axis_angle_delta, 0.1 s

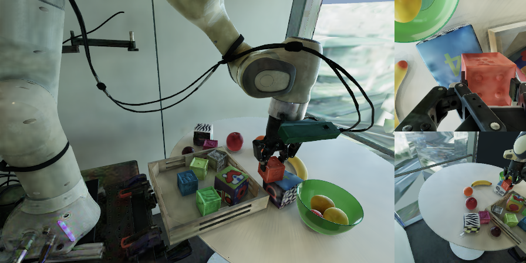R 568 -110 116, 0 0 -100, -98 18 0, 49. Camera 188 -454 480, 33 82 -48, 93 -36 2

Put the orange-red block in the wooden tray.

position: -0.4 0.3 2.0; rotation: 0.17 0.24 0.96 0.1; gripper: 0.9
